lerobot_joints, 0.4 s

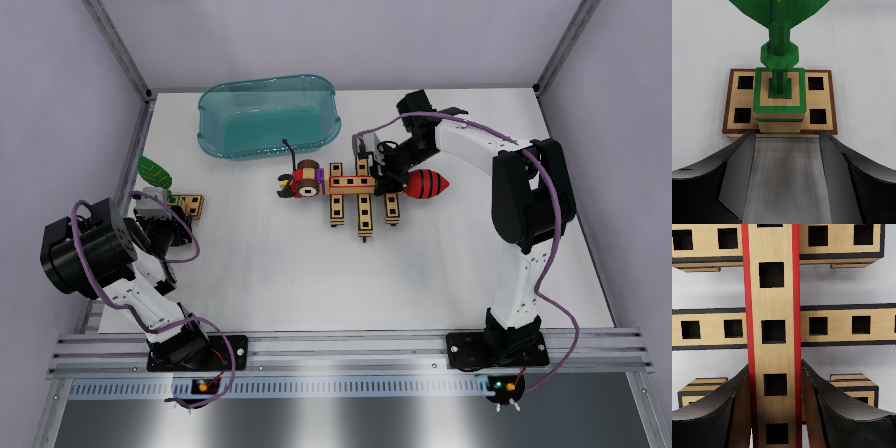R joints 20 114 84 -43 -39 -64, 365 -77 77, -1 68 -73, 100 1 -1, 31. L joints 31 100 9 69 31 10, 317 399 28, 95 -3 -31, -3 -100 2, 51. Camera -165 17 872, 48 0 -88, -1 -100 -1
{"right_j1.pos": 20.2, "right_j2.pos": 114.3, "right_j3.pos": 84.1, "right_j4.pos": -42.6, "right_j5.pos": -39.5, "right_j6.pos": -63.5, "right_grip.pos": 36, "left_j1.pos": 30.8, "left_j2.pos": 99.5, "left_j3.pos": 9.2, "left_j4.pos": 69.5, "left_j5.pos": 31.2, "left_j6.pos": 10.0, "left_grip.pos": 59}

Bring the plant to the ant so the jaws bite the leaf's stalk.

{"right_j1.pos": 19.8, "right_j2.pos": 114.4, "right_j3.pos": 84.0, "right_j4.pos": -42.6, "right_j5.pos": -39.8, "right_j6.pos": -63.9, "right_grip.pos": 20, "left_j1.pos": 30.7, "left_j2.pos": 99.1, "left_j3.pos": 9.6, "left_j4.pos": 71.8, "left_j5.pos": 30.6, "left_j6.pos": 10.0, "left_grip.pos": 60}
